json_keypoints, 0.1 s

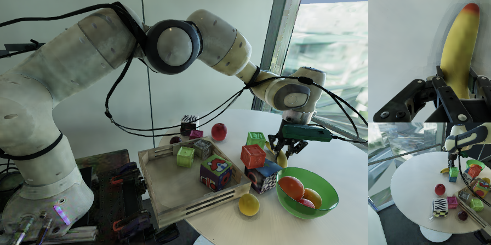R 765 -69 23, 0 0 -100, -85 53 0, 33. Camera 188 -454 480, 33 82 -48, 93 -36 2
{"arm": {"points": [765.3, -69.5, 143.4, 787.5, -83.3, 23.3, 742.2, -55.2, 23.5]}}

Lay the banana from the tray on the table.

{"arm": {"points": [765.4, -66.7, 144.8, 773.5, -72.3, 24.8, 756.1, -61.4, 24.9]}}
